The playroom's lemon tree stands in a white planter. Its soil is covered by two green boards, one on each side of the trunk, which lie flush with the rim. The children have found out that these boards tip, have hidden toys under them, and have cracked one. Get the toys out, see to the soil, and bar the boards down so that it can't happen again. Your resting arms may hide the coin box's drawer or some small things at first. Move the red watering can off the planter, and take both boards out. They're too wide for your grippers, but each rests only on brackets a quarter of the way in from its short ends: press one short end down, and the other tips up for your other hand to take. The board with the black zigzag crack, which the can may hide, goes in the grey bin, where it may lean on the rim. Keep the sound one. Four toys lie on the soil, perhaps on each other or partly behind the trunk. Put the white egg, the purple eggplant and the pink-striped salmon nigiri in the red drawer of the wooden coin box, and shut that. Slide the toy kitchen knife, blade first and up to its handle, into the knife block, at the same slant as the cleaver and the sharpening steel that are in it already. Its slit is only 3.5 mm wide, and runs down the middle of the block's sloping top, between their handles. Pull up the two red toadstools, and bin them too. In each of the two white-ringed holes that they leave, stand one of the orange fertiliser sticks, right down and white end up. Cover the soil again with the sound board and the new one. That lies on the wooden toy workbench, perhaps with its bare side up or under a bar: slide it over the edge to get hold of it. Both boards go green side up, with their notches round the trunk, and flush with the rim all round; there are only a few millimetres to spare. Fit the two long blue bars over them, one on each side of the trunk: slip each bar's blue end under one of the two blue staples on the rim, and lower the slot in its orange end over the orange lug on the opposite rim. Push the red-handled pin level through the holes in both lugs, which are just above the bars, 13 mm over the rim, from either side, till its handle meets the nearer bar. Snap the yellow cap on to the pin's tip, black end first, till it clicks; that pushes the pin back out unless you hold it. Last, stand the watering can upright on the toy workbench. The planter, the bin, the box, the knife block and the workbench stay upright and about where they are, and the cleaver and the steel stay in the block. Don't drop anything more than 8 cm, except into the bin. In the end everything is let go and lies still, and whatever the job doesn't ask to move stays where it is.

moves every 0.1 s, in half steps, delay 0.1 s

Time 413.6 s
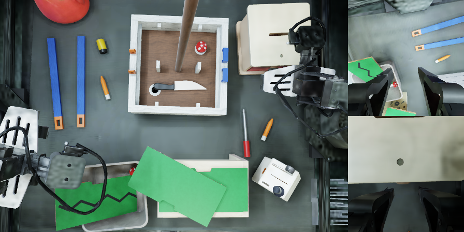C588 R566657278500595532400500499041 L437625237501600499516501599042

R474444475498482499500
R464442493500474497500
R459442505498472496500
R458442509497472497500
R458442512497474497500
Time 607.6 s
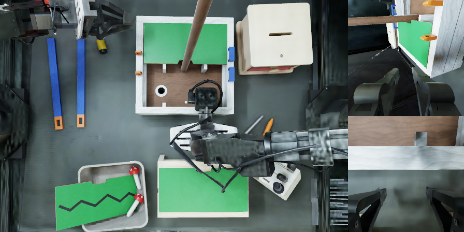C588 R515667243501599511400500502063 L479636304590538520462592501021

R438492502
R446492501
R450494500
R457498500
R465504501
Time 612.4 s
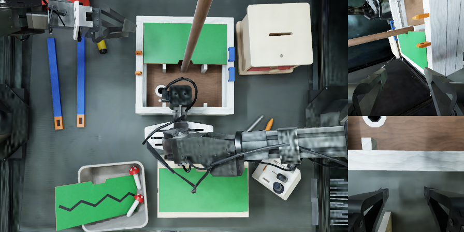C588 R503664244499599512400499500059 L478635299593536507463591519063

R563448509509478505500 L489498472518526500500
R544466504506484502500 L492496482514518499500
R543466502506484502500 L493494484511516499500
R553464503506480502500 L493494481514520499500
R563452504507476504500 L491492479517524499500
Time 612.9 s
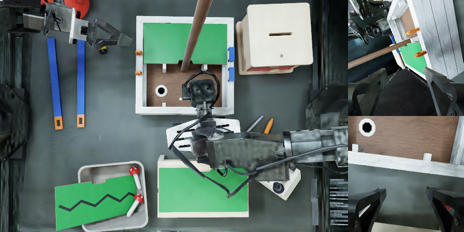C588 R515653246494599516401496489063 L476636293593537495467588534063

R547466503506482502500 L496490486513518498500
R547470503507482501500 L496488489513516498500
R554466507508480499500 L496490486515520497500
R563456506509476502500 L494488482518522497500
R544472504507482501500 L496490489514516499500
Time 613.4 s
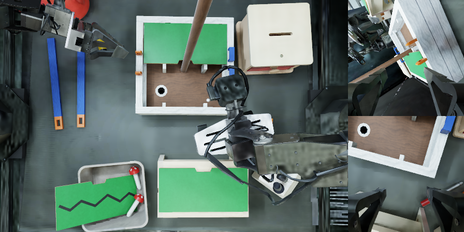C588 R526643247488597519403493475063 L475636288591538484473584548063

R546474505507480501500 L498488487514518499500
R556472508510476501500 L496488483518522497500
R566466509510474501500 L494488479518524497500
R562486514514466502500 L492488475521530497500
R554506517516460503500 L492488469524536497500
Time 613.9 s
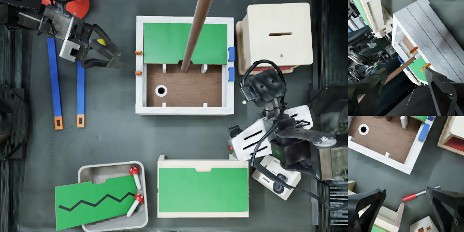C588 R539634249481596523409491460063 L473635284587541474482578560063

R534542519517456504500 L490488465527538497500
R520566520519456506500 L490488462528540498500
R503584518517458504500 L491488461528540498500
R494590516515460505500 L493488459528540498500
R494564510510474501500 L496490470518526497500
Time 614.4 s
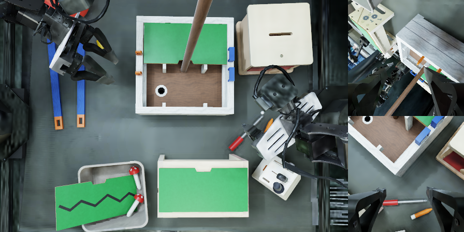C588 R545643253467591526426492433063 L470635276578548459501564577063

R494556510508480499500 L498490472518528497500
R495560512510480498500 L498490469523532498500
R495564512510478498500 L497492463525538498500
R497558513508480499500 L500494460525540498500
R498552511507484498500 L503496463527542497500
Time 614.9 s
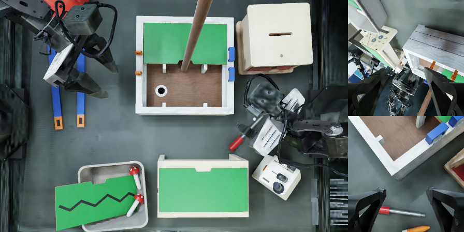C588 R544653255459588525439494421063 L468635269566555449521551583063

R499548510505486497500 L506498463528540498500
R500542506505488497500 L508502462527540499500
R502540504504492495500 L511506465527540499500
R502536504504492495500 L514508465525540498500
R502534504504494495500 L517508467525540498500
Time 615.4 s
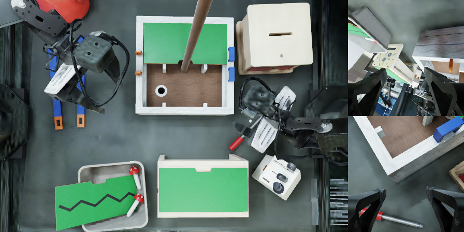C588 R543660256455586525446496416063 L469636262549566444547534582063

R505530504502496494500 L519510466524540500500
R506530502502496494500 L519510466526540501500
R506528502 L519510466527540499500
R507528504501498493500 L517510465525540498500
R505528504501500493500 L519510466525540498500
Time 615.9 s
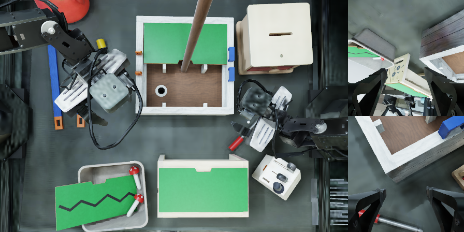C588 R543663256454585524449497414063 L472639254532578446570520569063

R506528502500500494500 L519508466525540498500
R509524502500500494500 L519508466527540499500
R509520502501500493500 L519508466527540499500
R509518502501500493500 L519510466525540498500
R509518502501500493500 L519508466525538498500
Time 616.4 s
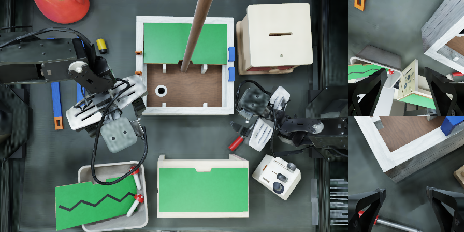C588 R543665256454585524449497414063 L474642247516588455588509547063

R507516501 L520508467525538498500
R506516502 L520508464525540498500
R507516501 L519508466525540498500
R507516501 L519506466525538498500
R507516501 L519512469523534498500
